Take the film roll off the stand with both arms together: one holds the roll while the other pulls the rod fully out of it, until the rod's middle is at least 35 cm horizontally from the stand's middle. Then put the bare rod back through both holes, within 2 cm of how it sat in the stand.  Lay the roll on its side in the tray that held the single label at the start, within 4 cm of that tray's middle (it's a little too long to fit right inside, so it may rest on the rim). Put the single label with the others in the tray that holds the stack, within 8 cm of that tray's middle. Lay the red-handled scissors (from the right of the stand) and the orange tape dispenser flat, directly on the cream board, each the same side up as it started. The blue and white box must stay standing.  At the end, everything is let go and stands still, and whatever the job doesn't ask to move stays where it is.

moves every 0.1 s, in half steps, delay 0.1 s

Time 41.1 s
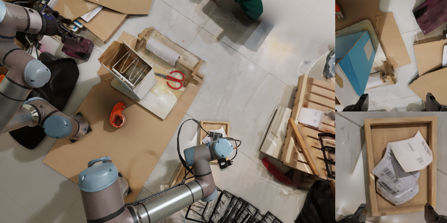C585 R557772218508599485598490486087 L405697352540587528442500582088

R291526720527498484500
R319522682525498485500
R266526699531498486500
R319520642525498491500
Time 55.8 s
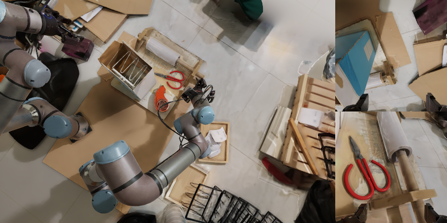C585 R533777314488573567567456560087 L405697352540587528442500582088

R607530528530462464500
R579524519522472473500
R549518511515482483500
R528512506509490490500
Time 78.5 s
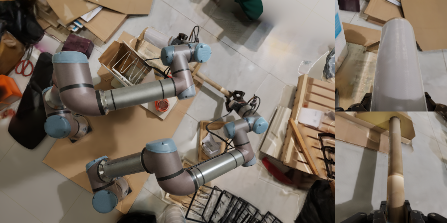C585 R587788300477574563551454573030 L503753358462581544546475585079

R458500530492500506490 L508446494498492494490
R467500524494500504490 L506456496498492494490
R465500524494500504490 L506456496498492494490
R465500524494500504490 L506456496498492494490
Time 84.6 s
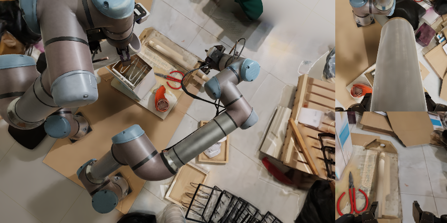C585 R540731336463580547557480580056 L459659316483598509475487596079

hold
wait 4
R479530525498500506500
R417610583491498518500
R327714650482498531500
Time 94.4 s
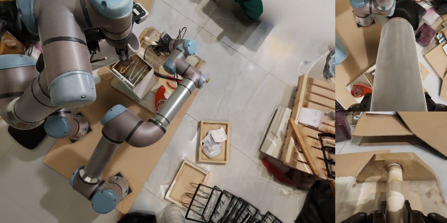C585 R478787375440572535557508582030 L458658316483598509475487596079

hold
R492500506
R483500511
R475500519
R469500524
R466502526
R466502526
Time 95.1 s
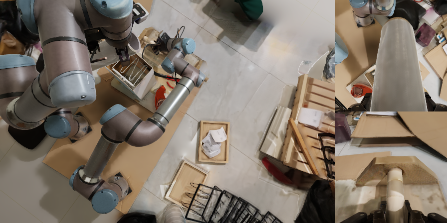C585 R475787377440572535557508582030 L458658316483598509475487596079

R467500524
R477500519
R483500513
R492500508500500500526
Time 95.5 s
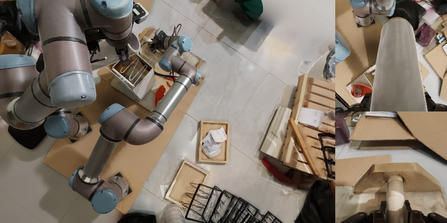C585 R471787380440572535557508582030 L458658316483598509475487596079

R496502504500500500526
R498502502500500500526
R500502502500500500526
R500502502500500500525
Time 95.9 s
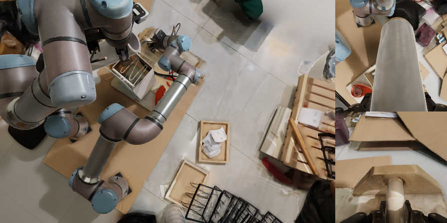C585 R470787380440572535557508582039 L458658316483598509475487596079

R502500500500500500508
R502500500
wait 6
R512486493
R525472487
R549448481502502496532
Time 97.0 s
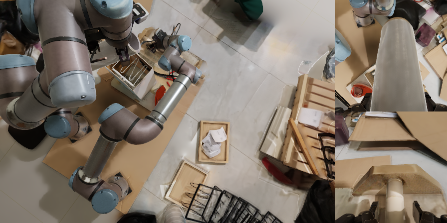C585 R471787380439572534557509582056 L458658316483598509475487596079

R569422478504502492532
R575418482505502490532
R573424486505502490532
R553444491504502492521
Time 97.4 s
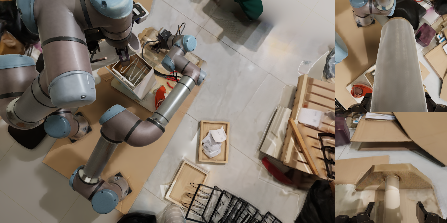C585 R478781378441573535557507582074 L458658316483598509475487596079

R534462496502500494506
R520476497
R510484499
R506488500
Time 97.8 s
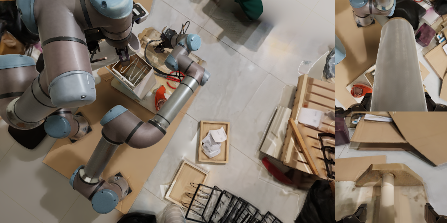C585 R483776377443574536558505581087 L458658316483598509475487596079

R502492500
R500494500
R500496500
hold
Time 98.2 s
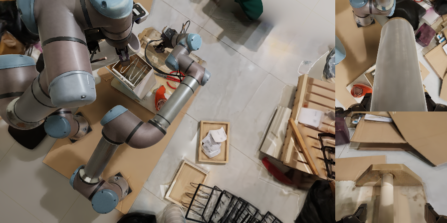C585 R483775377443574536558504582087 L458658316483598509475487596079

hold
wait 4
R504488496502502498500
R521448485502502492500
R544384467507504484500
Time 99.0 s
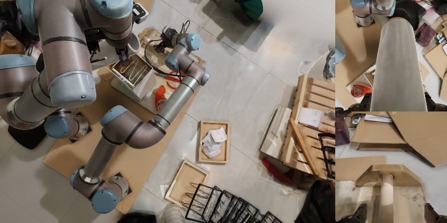C585 R484774377444574537558504582087 L458658316483598509475487596079

R572312440510506475500
R592240405512508465500
R575280416510508471500
R579238386512510465500
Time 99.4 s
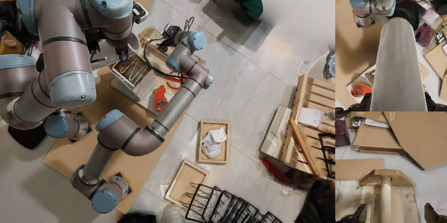C585 R491754371452577541560495580087 L458658316483598509475487596079

R555306411510508473500
R560258373510510465500
R542314398508508472500
R542262356508510464500
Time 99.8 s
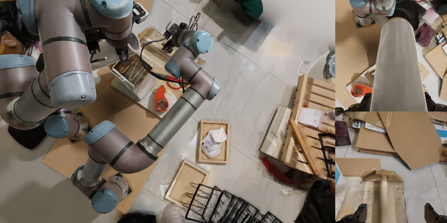C585 R499727359464581546561483577087 L458658316483598509475487596079

R529316385508508472500
R525270341508512462500
R515324375506510472500
R508286330506514462500
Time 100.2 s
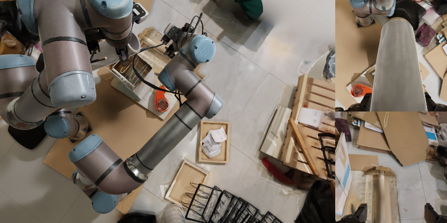C585 R503701343477583550561472574087 L458658316483598509475487596079

R502338368506510472500
R492306329506514464500
R478292302506516460500
R478334336504514468500
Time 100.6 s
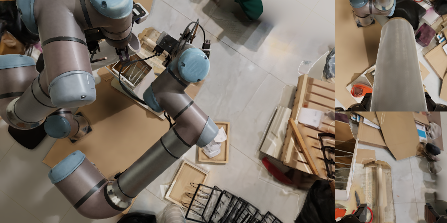C585 R504678325491584553560462570087 L458658316483598509475487596079

R464332324504514466500
R458348329504514466500
R455366339504514468500
R460394369502512474500
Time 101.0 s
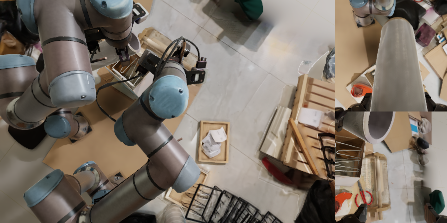C585 R500657304507583555558452566087 L458658316483598509475487596079

R471432410501508484500
R483462447501506490500
R492482471
R497492486
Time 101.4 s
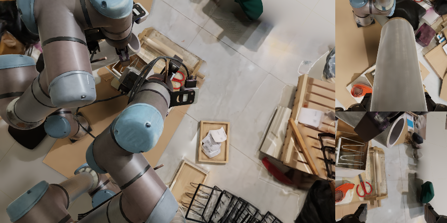C585 R496646291516582555556446563087 L458658316483598509475487596079

R500496494
hold
hold
hold
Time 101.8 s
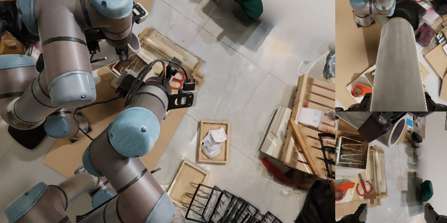C585 R496646290517582555556446563087 L458658316483598509475487596079

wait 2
R504494492 L500498500
R507486484502504496500 L502496500500498498490
R511478477502504494500 L502496498
R512472473504506492500 L502496498502496498490
R512472473504506492500 L502496498
R514472471504506494500 L502496500
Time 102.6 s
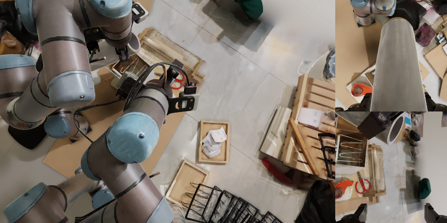C585 R497643288520581556556444561087 L458658315484598509475487596079

R514472471504508494500 L502496500502496498490
R514470469504508492500 L502496500
R516468467504508492500
R516468467504508492500 L502496500502498498490
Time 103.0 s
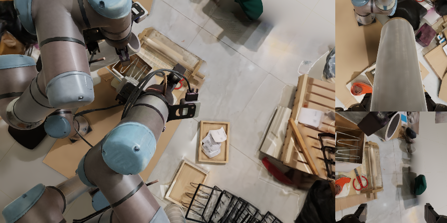C585 R499640284524579557556441558087 L458658315484598510473486595079

R516468465504508492500
R516468465504508492500 L502496500502498498490
R514472471502506492500
R514472471502506492500
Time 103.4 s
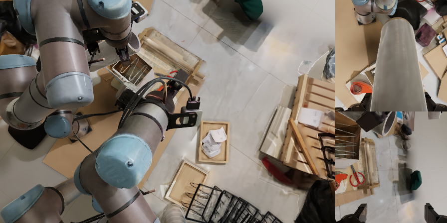C585 R501636280528577557556438555087 L459657315485598510472486595079

R514472471502506492500 L500496498500498496490
R514468469504508492500 L500496498
R514466467504508492500 L500496498
R514464467504508492500 L500498498500498498490
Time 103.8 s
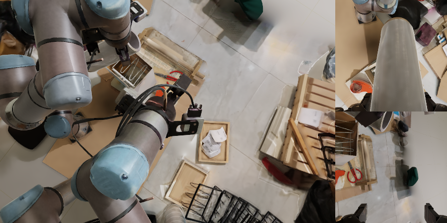C585 R503633276532575557556436553087 L459657315486598511471486595079

R516466465505508490500 L500498498
R516464465505508490500 L500498500502496498490
R514468471504506492500
R514470471504506492500 L502498500
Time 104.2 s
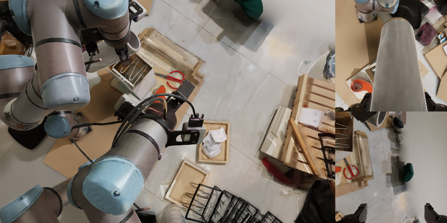C585 R505629272537573557555433550087 L459656315487599511470486594079

R514470471504508492500
R514468469504508492500 L502496500
R514466467504508492500
R514466467504508492500 L500496500500498500490
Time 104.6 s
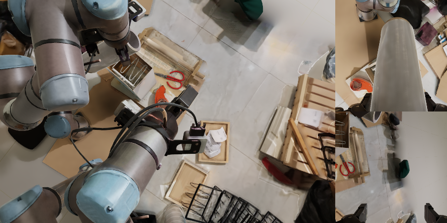C585 R507625269541571557555431547087 L459656315487599511469485594079

R514464465505508490500 L502498500
R514464467505508490500 L502498500500498500490
R512470471504506492500
R514470471504506492500 L502500498500498498490
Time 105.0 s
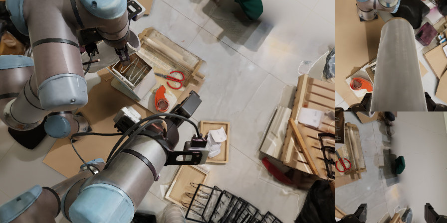C585 R509621265545569557554428544087 L459655315487599511468485594079

R514470471504506492500
R514468469504506492500 L502500498
R514466467504508492500 L500498498502498498490
R514464467504508492500 L500496498
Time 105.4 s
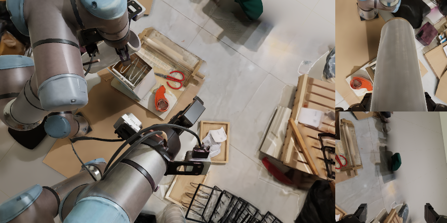C585 R511618261549566557553426541087 L459655315488599511467485593079

R514464467505508490500
R514464467505508490500 L500496500502498498490
R512468471504506492500
R512468471504506492500
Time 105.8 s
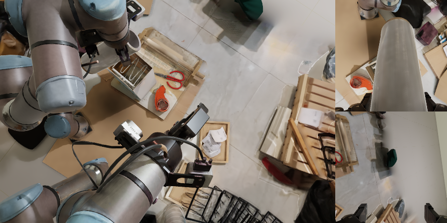C585 R513614257553563556552423538087 L459655315488599512466485593079

R514468471504506492500 L500496500
R514466469504508492500 L500496500500498500490
R514466469504508492500
R514466467504508492500 L502496500500496498490
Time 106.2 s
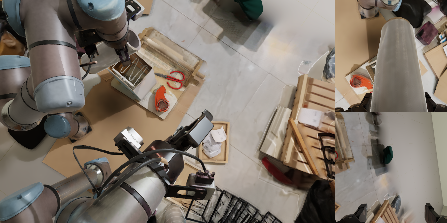C585 R514610253557561556550421535087 L459654315489599512466485593079

R514464467504508492500
R514464467505508490500
R512468471504506492500
R512468471504506492500 L502500500
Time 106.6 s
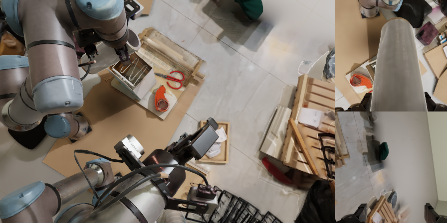C585 R516606249561558555549419532087 L459654315490599512464485592079

R514468471504506492500 L502498500502498500490
R514468469504506492500
R514468469504508492500 L502498498
R514468471504508492500 L500498498502498498490
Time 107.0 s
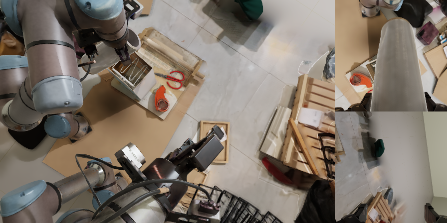C585 R518603246564555554547417529087 L460654315490599513464484592079

R512470473504506492500
R510472475504506492500
R509474477502506492500 L498496500
R507476478502504494500
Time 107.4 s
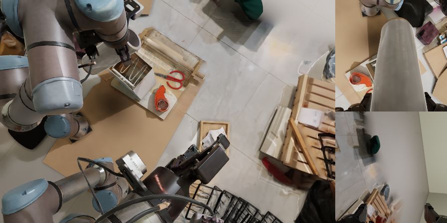C585 R520600242567552553546415526087 L460654314490599513463484591079

R507480480502504494500
R507482482502504496500 L500498500500498500490
R505484484
R505484486502502496500 L502498500
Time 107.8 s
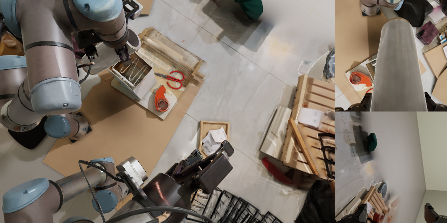C585 R521597240569550552544414524087 L460653314491599513462484591079

R505486488 L502498498
R505488490502502496500 L502500500500498500490
R503488490
R502488492 L502500498
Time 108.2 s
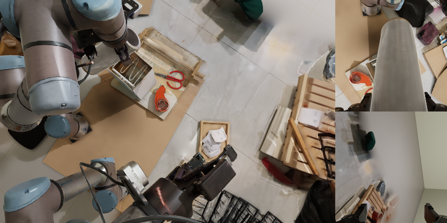C585 R522596238570549552543413523087 L460653314491599513462484591079

R502490492
R502490494500502498500
R502492494
R502494494
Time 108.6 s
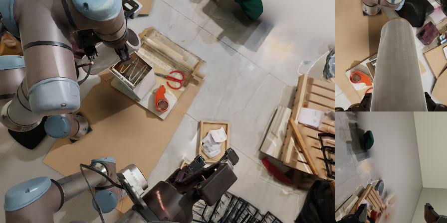C585 R522594237571548551543412523087 L460653314491599513461484591079

R504494494502502498500 L500500500502500498490
R502494494
R502494494
R502494496
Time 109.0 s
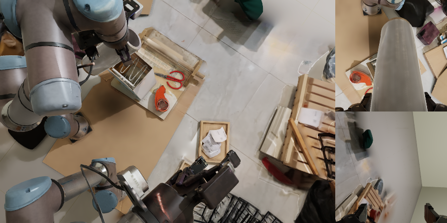C585 R523593236572547551542412522087 L460653314491599514461484591079

R502496496
R502496496500502498500
R502494494 L500498500
R502494494
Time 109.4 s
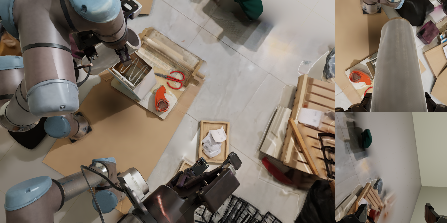C585 R523593236572547551542412521087 L460653314492599514461483591079

R500496496
R500496498
hold
hold
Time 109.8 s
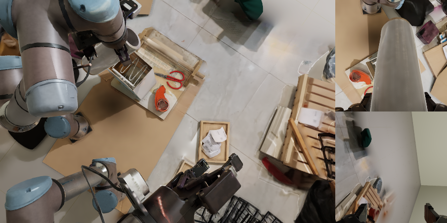C585 R523593235573546550542412521087 L460652314492599515461484591079

L512508495498496500490
L545528481496492498490
L593558455490488495490
L649598425484482495490
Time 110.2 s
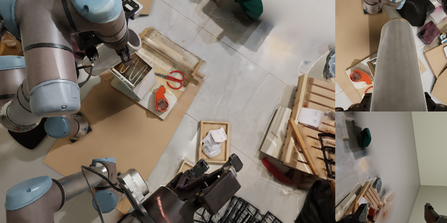C585 R523592235573546550542412521087 L462653313492599514460484590079

L699642385478474495490
L668622400480478495490
L694656367476472497490
L642620396482480497490
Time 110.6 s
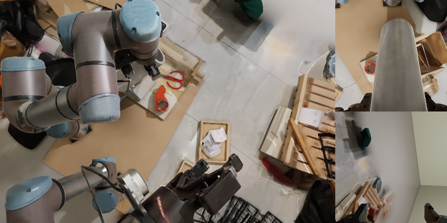C585 R523592235573546550541411521087 L481667303493600506452492587079

L671660354478474499490
L629626385482480499490
L658674335476472503490
L618638369482478503490
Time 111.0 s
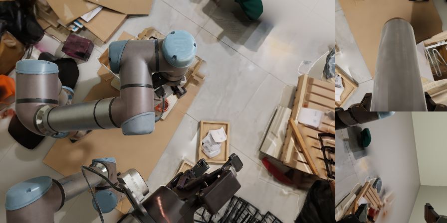C585 R523592235573546550541412521087 L501683288494600496443500582079

L639688318476470507490
L603648356480476505490
L616696302473470508490
L583654347480476507490
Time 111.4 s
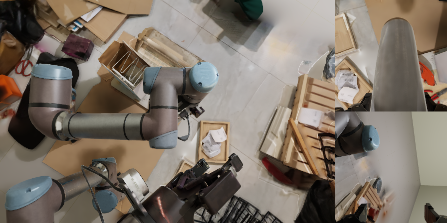C585 R523592235573546550541412521087 L516703269493599487435506575079

L586700297475470513490
L559654341481478511490
L556696297477472517490
L537650344481480515490
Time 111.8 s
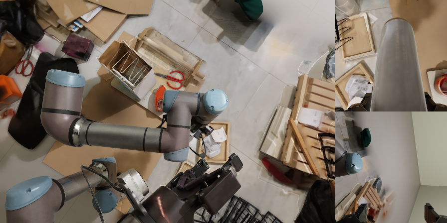C585 R523592235573546550541412521087 L527724248491597476426510567079

L525688305477474521490
L515644351483480515490
L501674320481476521490
L484690303479474525490
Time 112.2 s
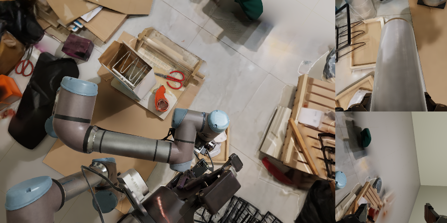C585 R523592235573546550541412521087 L531744226487594467419509558079

L481654341483478521490
L466658336483478523490
L457646349485480523490
L452634363487482523490
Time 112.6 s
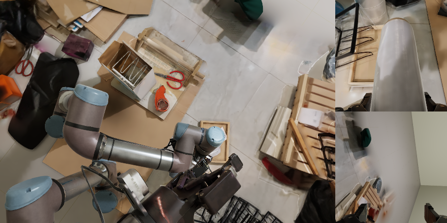C585 R523592235573546550541412521087 L529764206482589459413506550079

L456606391489486519490
L468572428493490514490
L478542459496494508490
L487522479
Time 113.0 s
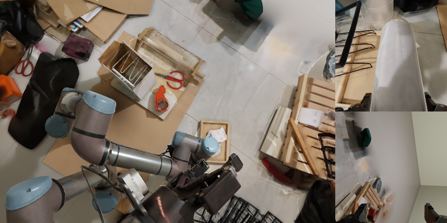C585 R523592235573546550541412521087 L524777192478586453410501544079

L493512490
L496506496
L498504498
hold
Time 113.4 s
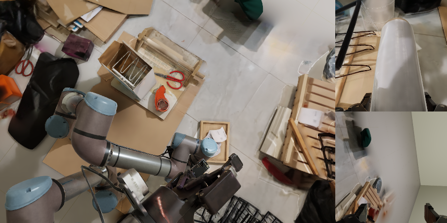C585 R523592235573546550541412521087 L523779190477585452410500543079

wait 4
L500500500
L500502498
L500502496
L500504494
L500504494
L502504492
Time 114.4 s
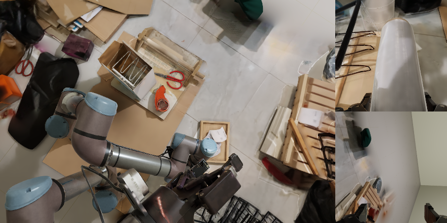C585 R523592235573546550542412521087 L523780189477585452410500543079

L502504492
L502504494
L502504494
L502504494
